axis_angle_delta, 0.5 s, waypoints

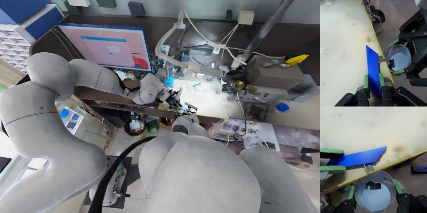R 368 -134 -11, 54 -22 -81, -37 -93 0, 69. L 436 -98 23, -21 -70 -68, -96 28 1, 22. Camera 64 3 724, 46 6 -88, 7 -100 -3

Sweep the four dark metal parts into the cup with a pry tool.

right position: 0.0 0.0 0.0; gripper: 2.9
left position: -1.3 0.4 0.2; rotation: 0.05 -0.03 -1.00 1.4; gripper: 0.0
